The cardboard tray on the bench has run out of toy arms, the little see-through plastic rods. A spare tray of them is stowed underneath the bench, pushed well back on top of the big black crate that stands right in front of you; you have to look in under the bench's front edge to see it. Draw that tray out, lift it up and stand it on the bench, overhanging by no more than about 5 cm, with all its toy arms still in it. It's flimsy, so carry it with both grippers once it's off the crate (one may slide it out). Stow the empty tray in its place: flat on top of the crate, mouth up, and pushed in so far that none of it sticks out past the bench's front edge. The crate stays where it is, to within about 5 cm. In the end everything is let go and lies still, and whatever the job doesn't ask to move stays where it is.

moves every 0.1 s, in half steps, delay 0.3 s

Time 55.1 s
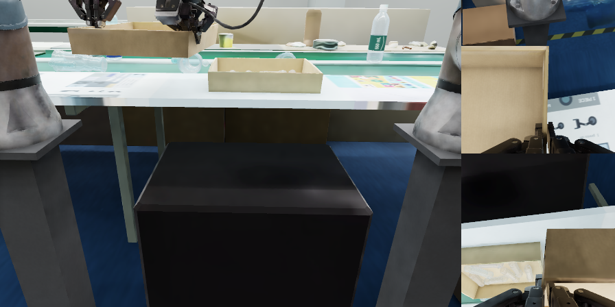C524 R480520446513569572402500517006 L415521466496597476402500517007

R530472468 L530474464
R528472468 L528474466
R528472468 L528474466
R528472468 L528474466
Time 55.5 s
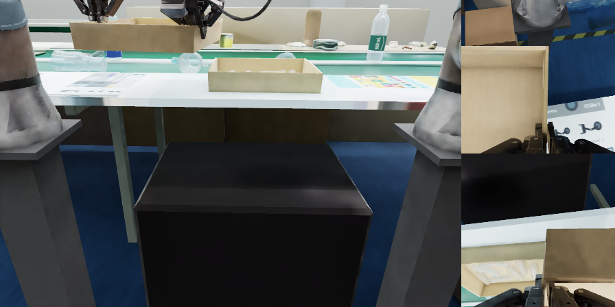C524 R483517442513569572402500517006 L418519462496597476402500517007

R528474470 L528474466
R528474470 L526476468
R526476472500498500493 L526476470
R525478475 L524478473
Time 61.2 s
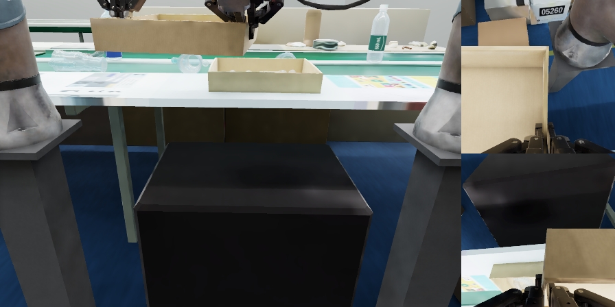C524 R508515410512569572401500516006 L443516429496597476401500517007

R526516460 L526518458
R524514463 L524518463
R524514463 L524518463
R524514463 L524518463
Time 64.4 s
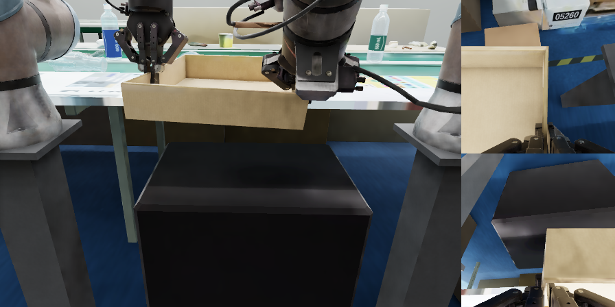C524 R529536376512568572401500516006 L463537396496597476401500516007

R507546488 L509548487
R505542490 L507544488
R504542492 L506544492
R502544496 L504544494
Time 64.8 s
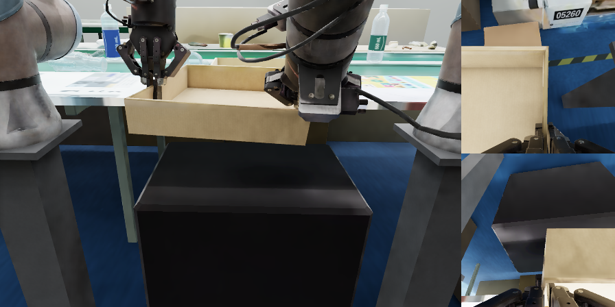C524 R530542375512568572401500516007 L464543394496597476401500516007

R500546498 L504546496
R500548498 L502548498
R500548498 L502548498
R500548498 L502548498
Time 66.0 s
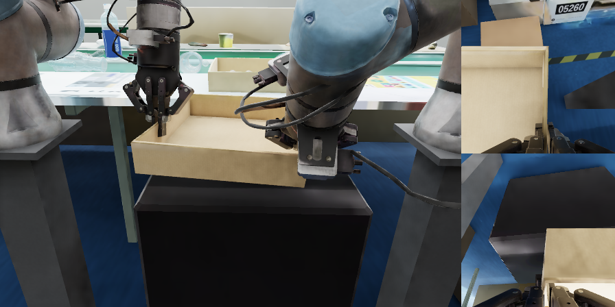C524 R531559374512568572401500516007 L465560393496597476401500516007

R498548502 L502548502
R498544502 L502546502
R498544504 L502544504
R496544508 L500544508
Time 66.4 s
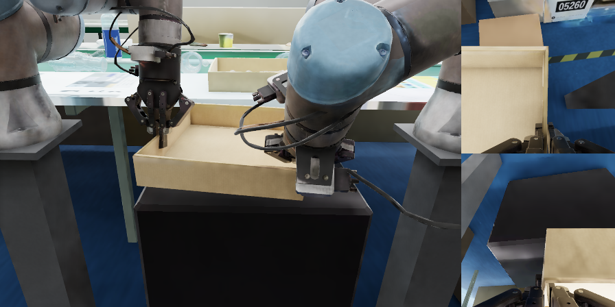C524 R531565374512568572401501516007 L465566393496597476401500516007

R497544512 L501546512
R497544514 L501546514
R497546516 L501546514
R497546516 L501546516
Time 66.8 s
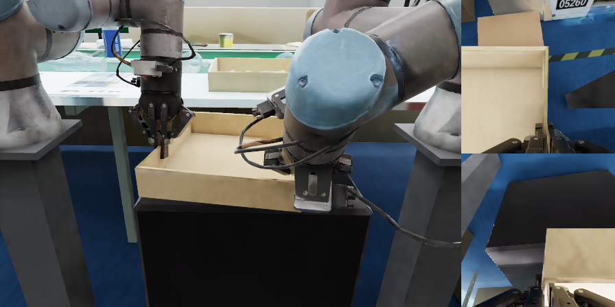C524 R531570374512568572401501516007 L465571394496597476401500516007

R497546518 L501546516
R497542516 L503542516
R497540520 L503540520
R497538524 L503540522
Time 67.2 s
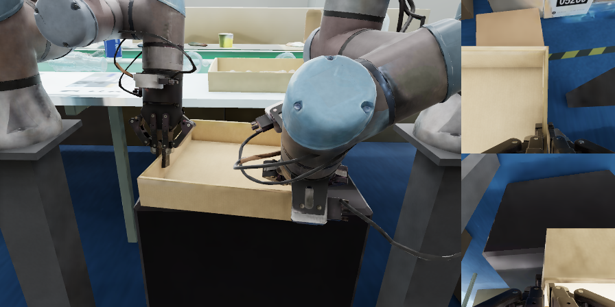C524 R531576376512569572401501516007 L465577395496597476401500516007

R498536528 L503538526
R498536530 L502538530
R498536530 L502538530
R498536532 L502538532
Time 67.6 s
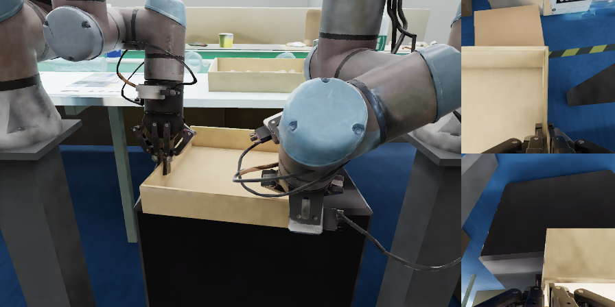C524 R530581378512569572401500516007 L465582398495597476401499516007

R498538532 L502538532
R498534530 L502536530
R498534530 L502536530
R498534530 L502536532
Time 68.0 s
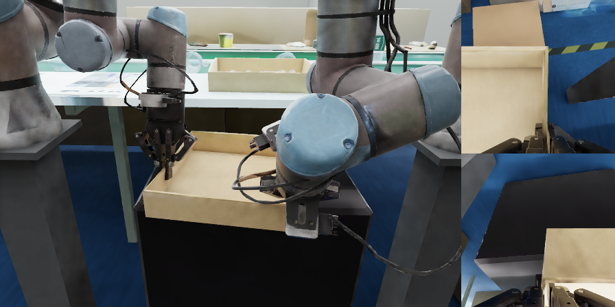C524 R530586382512569572401500516007 L465587401496597476401500516007

R496534532 L502536532
R496534534 L502536534
R496534534 L502536534
R496534534 L502536536
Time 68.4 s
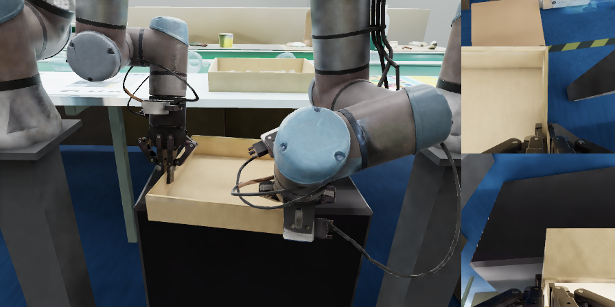C524 R530590385512569572401500516007 L465591405496597476401500516007

R496534534 L502536536
R496532532 L502534532
R496534532 L502534532
R496534534 L502534532
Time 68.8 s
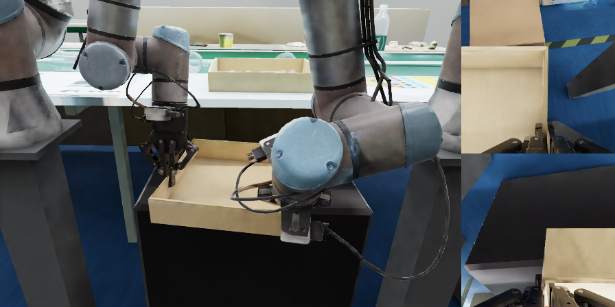C524 R530594389512569572401501516007 L465595409496597476401500516007

R496534534 L502534534
R496534534 L502536534
R496534534 L502536536
R496536534 L502536536
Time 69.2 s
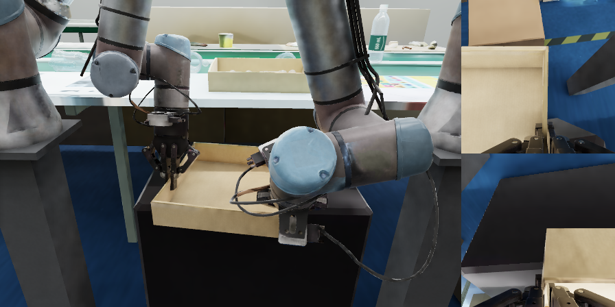C524 R530598393512569572401501516007 L465599412496597476401500516007

R494536536 L500536536
R494532532 L500534534
R496528530 L502530528
R495524526 L501526524
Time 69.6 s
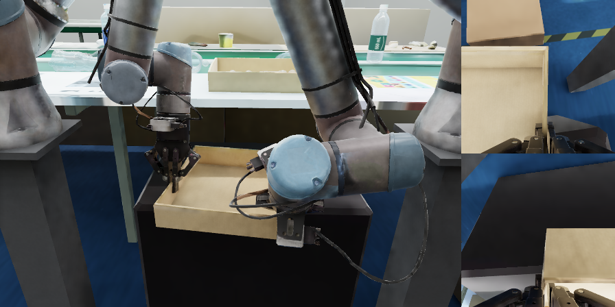C524 R530603397512569572401501516007 L465604417496597476401500516007

R495516518 L501518518500500498529
R495510512 L501512512500500498529
R496506506 L502506506500500498529
R496502504 L502502504500500500529
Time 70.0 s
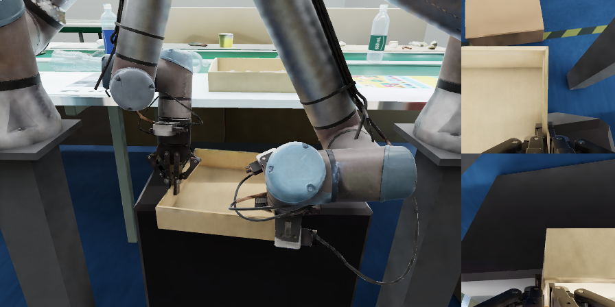C524 R530606401512569572401501516007 L465607420496597476401500516007

L500502502500500500522
L498502502500500500507
hold
hold
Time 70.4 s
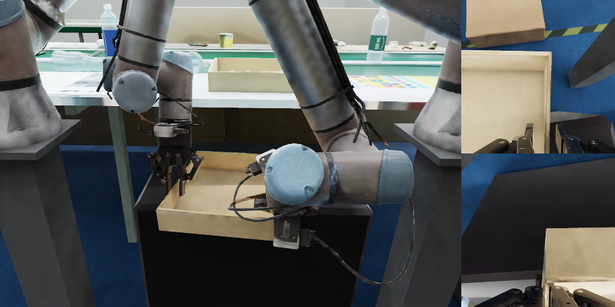C524 R530607402512568572401500516006 L465608421497597476401501516032

hold
hold
hold
hold
hold
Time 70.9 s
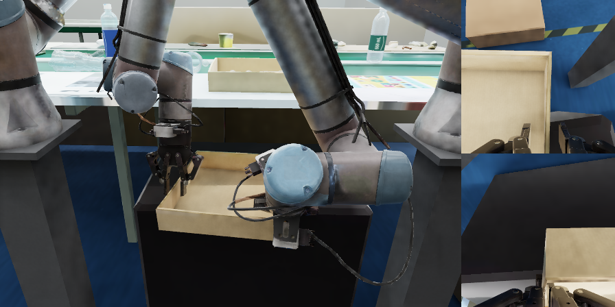C524 R530607402512568572401500516006 L465609421497597476401501516036

L498488492500500502514
L497478486500500502514
L495468480500500502514
L497462478500500500514
L497460476500500500505
L497458474
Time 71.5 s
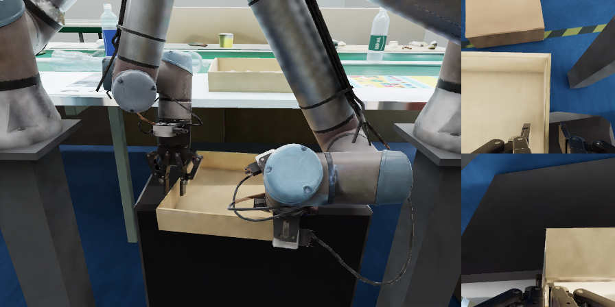C524 R530607402512568572401500516006 L465608421496597476401500516040

L497456474
L499466480
R501500512 L497474486
R501500524 L495482490
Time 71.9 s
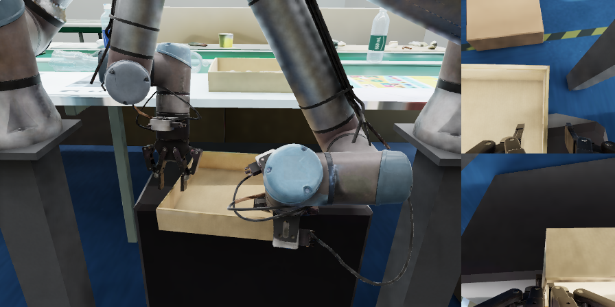C524 R530607402512568572401500516006 L464603418496597476401500516050

R502500536 L496486494
R504500542 L494488496
R505500546 L494490496
R505500550 L494490496
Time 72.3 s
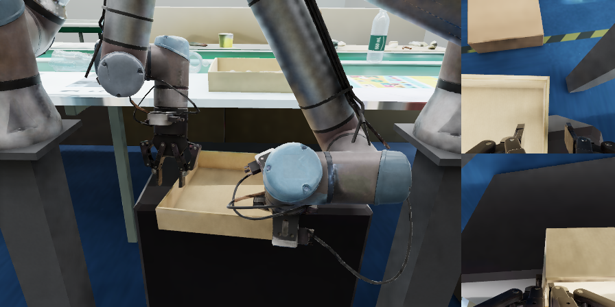C524 R529607403512569572401500516006 L464600416496597476401500516050

R505500548 L494490496
R505500550 L494490498
R505500550 L494490498
R505502550 L494490498
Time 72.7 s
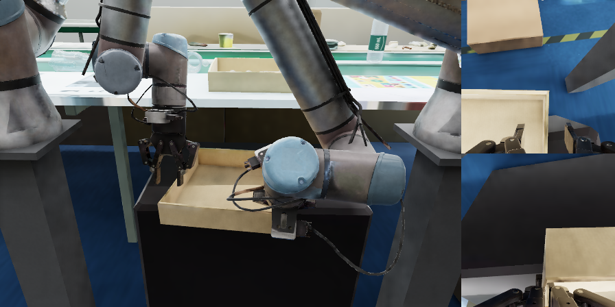C524 R530607408512569572401500516006 L463599416496597476401500516050

R505502550 L494492498
R503502550 L494492498
R503502550 L494492498
R503502548 L494492498
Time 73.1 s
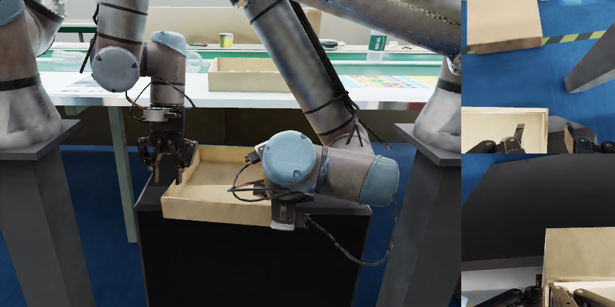C524 R530607414512569572401500516006 L462598416496597476401500516050

R503502548 L494492498
R505502548500498500494 L494492498
R505502548 L494490498
R505502550 L494490498
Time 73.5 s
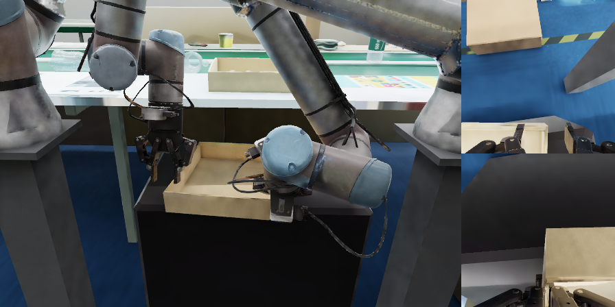C524 R530607420512569572401500516006 L461597415496597476401500516050

R503502550 L494490498
R503502550 L494492498
R503502548 L494492498
R503502548 L494492498
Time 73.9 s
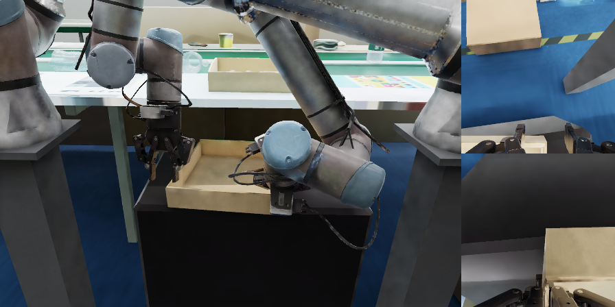C524 R531607426511569572401500516006 L460596415496597476401500516050

R503502548 L494492498
R503502550 L494492498
R505502550500498500494 L494492498
R505502550 L494492498
